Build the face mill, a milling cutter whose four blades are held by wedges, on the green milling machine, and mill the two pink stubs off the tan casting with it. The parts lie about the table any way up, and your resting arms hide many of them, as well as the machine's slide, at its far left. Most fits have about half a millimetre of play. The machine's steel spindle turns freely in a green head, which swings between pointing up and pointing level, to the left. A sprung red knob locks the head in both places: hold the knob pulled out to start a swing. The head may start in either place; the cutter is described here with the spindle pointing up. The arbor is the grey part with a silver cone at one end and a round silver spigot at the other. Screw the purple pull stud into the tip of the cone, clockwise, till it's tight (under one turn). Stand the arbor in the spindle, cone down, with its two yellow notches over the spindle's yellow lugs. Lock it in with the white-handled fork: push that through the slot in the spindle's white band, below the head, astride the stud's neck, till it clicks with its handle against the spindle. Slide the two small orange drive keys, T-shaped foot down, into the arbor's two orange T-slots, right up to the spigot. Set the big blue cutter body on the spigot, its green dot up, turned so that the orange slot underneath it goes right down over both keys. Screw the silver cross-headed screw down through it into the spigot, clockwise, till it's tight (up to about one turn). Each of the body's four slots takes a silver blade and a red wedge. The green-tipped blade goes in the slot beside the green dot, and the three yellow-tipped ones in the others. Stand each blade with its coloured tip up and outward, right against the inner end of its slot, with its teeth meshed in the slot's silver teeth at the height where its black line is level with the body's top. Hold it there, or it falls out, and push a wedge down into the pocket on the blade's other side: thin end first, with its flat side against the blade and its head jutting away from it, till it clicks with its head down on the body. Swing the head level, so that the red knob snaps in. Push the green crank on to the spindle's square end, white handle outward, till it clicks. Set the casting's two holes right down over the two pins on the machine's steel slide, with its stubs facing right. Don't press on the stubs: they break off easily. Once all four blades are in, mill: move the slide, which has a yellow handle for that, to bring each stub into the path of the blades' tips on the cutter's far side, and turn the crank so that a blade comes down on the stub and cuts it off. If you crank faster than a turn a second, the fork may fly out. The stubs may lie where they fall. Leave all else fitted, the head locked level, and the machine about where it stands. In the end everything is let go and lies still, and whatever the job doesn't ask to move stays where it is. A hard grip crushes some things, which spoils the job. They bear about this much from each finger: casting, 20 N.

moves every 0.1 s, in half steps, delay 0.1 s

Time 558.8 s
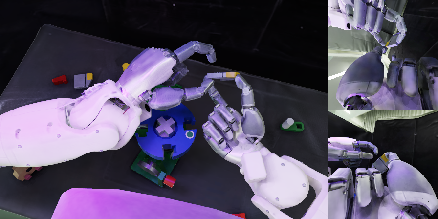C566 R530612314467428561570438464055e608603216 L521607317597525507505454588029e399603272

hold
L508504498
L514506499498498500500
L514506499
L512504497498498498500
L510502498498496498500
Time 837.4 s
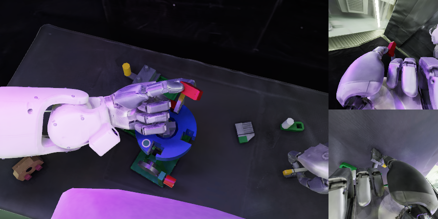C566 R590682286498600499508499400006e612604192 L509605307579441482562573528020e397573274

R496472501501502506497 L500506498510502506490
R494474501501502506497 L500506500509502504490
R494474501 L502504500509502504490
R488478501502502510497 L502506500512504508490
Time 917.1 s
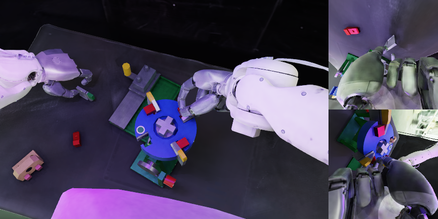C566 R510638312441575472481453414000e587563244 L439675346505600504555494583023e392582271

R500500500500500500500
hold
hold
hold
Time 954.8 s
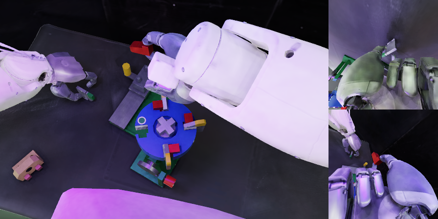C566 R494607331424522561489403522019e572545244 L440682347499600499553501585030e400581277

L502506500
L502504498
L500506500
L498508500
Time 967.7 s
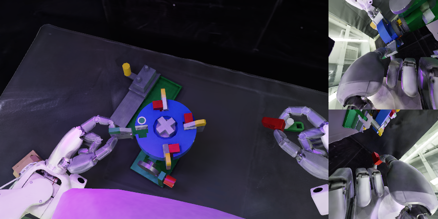C566 R560627297415528545452494413019e614586188 L472648299599500514486504599007e378617225

R476498503498494500490
R472496504498494498490
R472496504500492498490 Le509518477
R472496504500492500490 Le509518475
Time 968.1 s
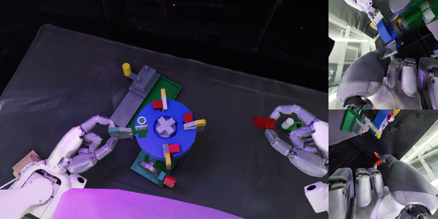C566 R555627298413529540456493410019e615584191 L472648299599500514486503599007e378617224

R472496504500494500490
R472496504500494500490
R473496506498492500490
R484498503
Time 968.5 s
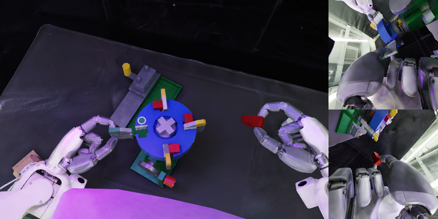C566 R549626299411530536461493408019e614582196 L472648299599500514486504599007e379619222

R484496503e499504506 Le510516479
R477494505500496500490e499502513 Le509518477
R473494506498494500490
R473494506498494500490
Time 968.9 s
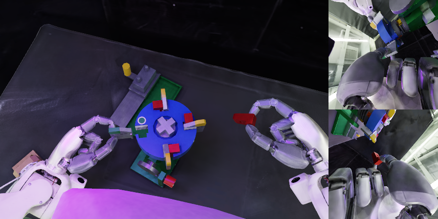C566 R545625300410530533464492407019e614582199 L472648299599500514486504599007e380620220

R473494506498494500490
R475492506498494502490
R475492506 Le510516481
R473494506500496500490 Le510516481
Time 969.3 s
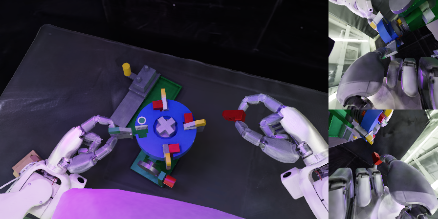C566 R539624301409529529468491406019e613580204 L472648299599500514486503599007e380621219

R482496504
R482496504498496500490
R476494503498494500490
R472494502500492498490
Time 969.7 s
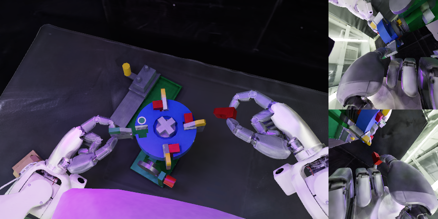C566 R535623302408529526470491405019e613579208 L472648299599500514486504599007e381622217

R472494502500494498490 Le511514483
R474492502500494498490 Le511514483
R474492502500494498490
R472494504498494498490
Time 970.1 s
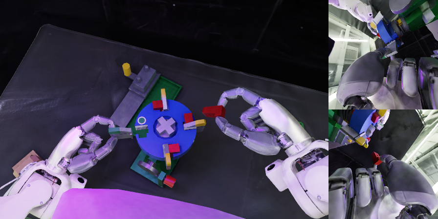C566 R529621303407531521475491404019e611578212 L472648299599500514486504599007e382623215

R472494504498494498490
R482496502
R482496500500496498490e498504509 Le511512485
R475494499500494498490e496502511 Le511514485
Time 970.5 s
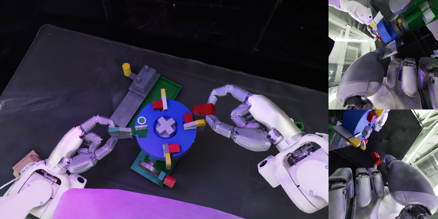C566 R524620303407532518478490403019e610577215 L472648299599500514486504599007e382624215

R473494498499492496490
R473494498499492496490
R471494500501492496490
R471496500499494496490
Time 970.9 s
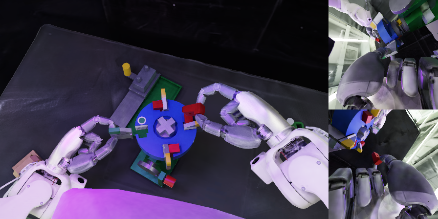C566 R518619303407535513483490402019e609576218 L472648299599500514486504599007e383625213

R471494498499494496490
R473494498499492496490 Le510512488
R484496500 Le511512487
R484498500501496496490
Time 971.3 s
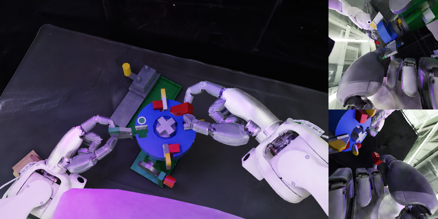C566 R513618303408537508487490401019e607574223 L472648299599500514486504599007e384626212

R475498497500494492490
R470496496500492492490
R472496494500492492490
R472498496500492492490
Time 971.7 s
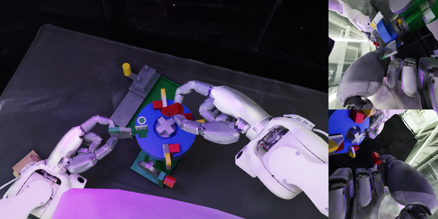C566 R508618302410542504491491401019e605572226 L472648299599500514486504599007e384626211

R472498496500492492490 Le510510490
R474498495500492492490 Le511510487
R472500494502492489490
R472500492501492487490
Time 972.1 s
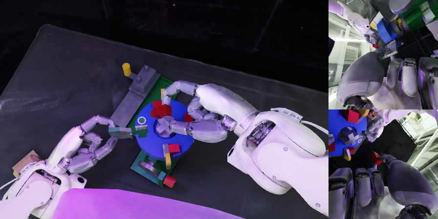C566 R503618301412547500496491401019e602569229 L472648299599500514486504599007e385627210

R472500492501490487490e487492515
R472502492501490487490e487494515
R474504492501492487490
R485500495500496492490
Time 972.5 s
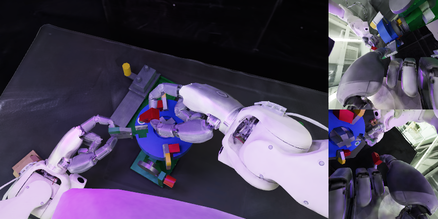C566 R496618300418556494502492400019e599567233 L472648299599500514486504599007e386627210

R485502495502494489490 Le510510490
R478506493502492481490 Le510510490
R474506492503492479490
R480502494503494485490
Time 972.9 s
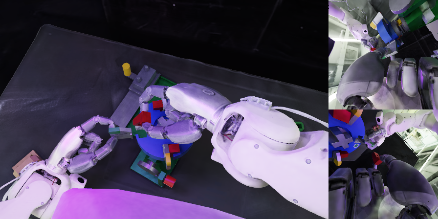C566 R492619298425565491505493400019e595563236 L472648299599500514486504599007e387628209

R484508493503492479490
R484514493505490468490
R491508496503494479490
R498510498505496478490
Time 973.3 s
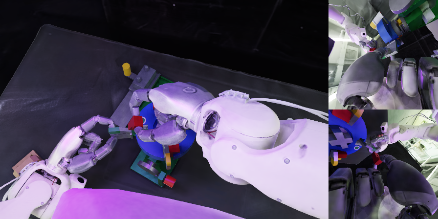C566 R489621297438577490510495401019e588557239 L472648299599500514486504599007e387629208

R500518498507494468490 Le510508492
R500510498506496480490 Le510510490
R502508500505498485490
R504514501505498478490
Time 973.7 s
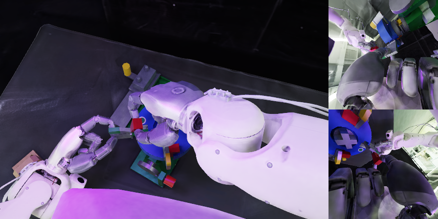C566 R489624297452587492512497401019e583552240 L472648299599500514486504599007e388629207

R502514500505496476490
R502508500503498485490
R502508500503498493490
R502510500503498495490
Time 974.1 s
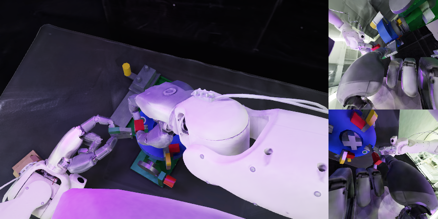C566 R489626297464593494513499401019e579548241 L472648299599500514486504599007e388629207

R500510500501500496490
R500510500501500494490e480486502
R500508500e480482500 Le510508492
R498506500501498496490 Le510508492
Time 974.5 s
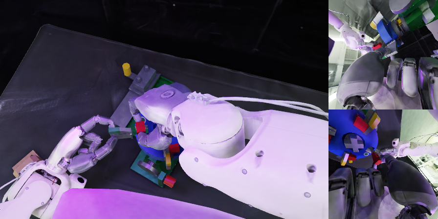C566 R490628297467594495514499401019e577547242 L472648299599500514486504599007e388630207

R500506500
R502508498
R500508500501500496490
R500506500e480486500
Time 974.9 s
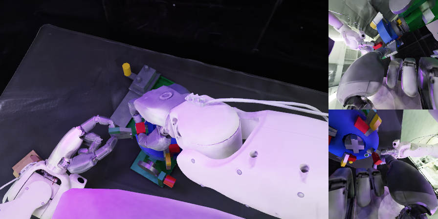C566 R490630297469595495514499401019e575546242 L472648299599500514486504599007e389630206

R500506500501500496490e481484498
R500506500
R500506500502500498490
R500506500501498496490
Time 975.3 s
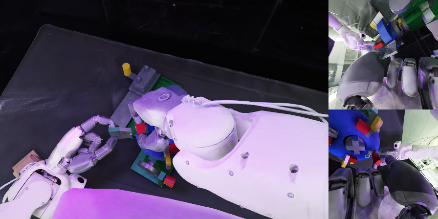C566 R490631297472596495514499401019e572544242 L472648299599500514486504599007e389630206

R500508500 Le510508492
R500506500e481486498 Le510508492
Re483486498
hold
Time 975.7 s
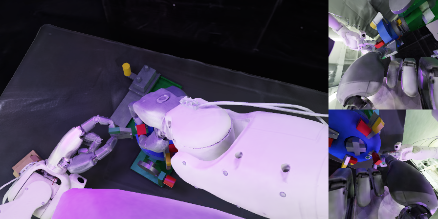C566 R490632297473596496515500401019e570543243 L472648299599500514486504599007e390631205

hold
hold
hold
hold
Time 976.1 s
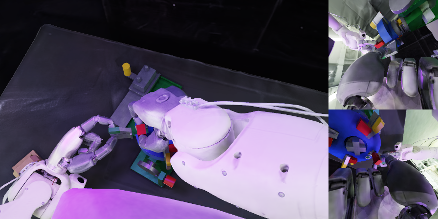C566 R490632297473596496515500401019e569542243 L472648299599500514486504599007e390631205

hold
L502498500499500496496
L506498501499498494496
L504498501
hold
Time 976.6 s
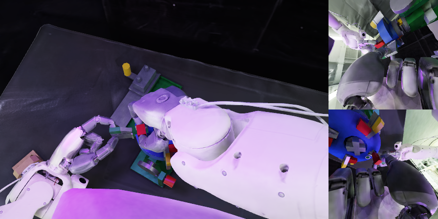C566 R490632297473596496515500401019e569542243 L473648299599498515485505599007e391632204

hold
hold
L502500502
L506500501
L508500500
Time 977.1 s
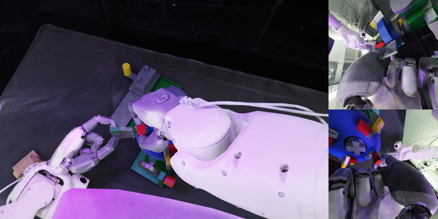C566 R490632297473596496515500401019e569542243 L473648299599497515485505599007e392633204

L506500501
L506500501
L506500501
L506500501
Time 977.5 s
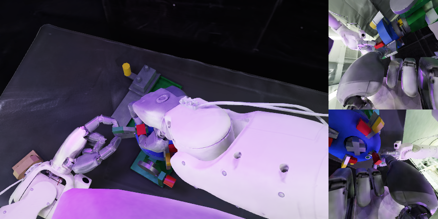C566 R490632297473596496515500401019e569542243 L474648299599497515485505599007e392633205

L506500501
L509500502
L509500502
L506500501
